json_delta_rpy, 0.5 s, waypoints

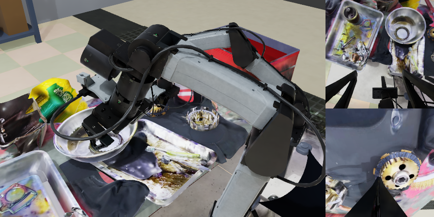R 454 -115 43, 7 -1 -100, 100 -6 7, 1. L 275 357 309, 45 1 -89, 2 -100 0, 98. Camera -112 740 741, 46 -68 -57, -83 -55 0

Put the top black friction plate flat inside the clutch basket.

{"right": {"position": {"x": -2.6, "y": -1.4, "z": -20.8}, "rotation": {"roll": -0.8, "pitch": 2.1, "yaw": 0.0}, "grip": 0.02}, "left": {"position": {"x": -0.1, "y": 0.0, "z": 0.0}}}
